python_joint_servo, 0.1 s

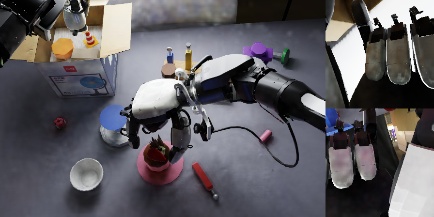R joints -24 -93 97 86 -46 -141, 391 64 62, -79 33 -51, -39 -92 1, 65, tips 38 116 70, 42 26 76, 22 73 5, 37 71 -9, 48 71 -25. L joints 3 -81 106 34 26 33, 643 212 167, 1 -53 -85, 100 2 0, 24, tips 45 -96 69, 44 -46 72, 22 -72 11, 34 -72 -3, 47 -70 -18. Camera 136 -7 712, 47 7 -88, 1 -100 -8
right.servo_j([-0.414, -1.631, 1.691, 1.502, -0.796, -2.469])
right.gripper.move(0.065)
right.move_thumb(0.038, 0.116, 0.070)
right.move_index(0.042, 0.026, 0.076)
right.move_middle(0.022, 0.073, 0.005)
right.move_ring(0.037, 0.071, -0.009)
right.move_little(0.048, 0.071, -0.025)
left.servo_j([0.053, -1.406, 1.843, 0.587, 0.462, 0.574])
left.gripper.move(0.024)
left.move_thumb(0.045, -0.096, 0.069)
left.move_index(0.044, -0.046, 0.072)
left.move_middle(0.022, -0.072, 0.011)
left.move_ring(0.034, -0.072, -0.003)
left.move_little(0.047, -0.070, -0.018)

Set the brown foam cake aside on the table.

right.servo_j([-0.419, -1.639, 1.699, 1.506, -0.801, -2.473])
right.gripper.move(0.062)
right.move_index(0.042, 0.026, 0.077)
left.gripper.move(0.030)
